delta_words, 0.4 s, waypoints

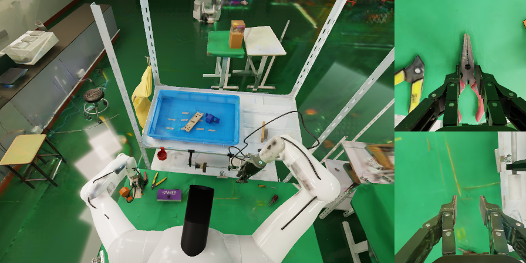R 255 1017 524, -22 97 12, 21 -8 97, 32. L -333 1266 583, -2 99 15, -99 0 -16, 21. Camera 1281, 2 76 65, 100 -3 0

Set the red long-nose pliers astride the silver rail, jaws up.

R right 0 tipaway 0 open 1 L right 10 up 40 near 10 tipaway 0 close 21
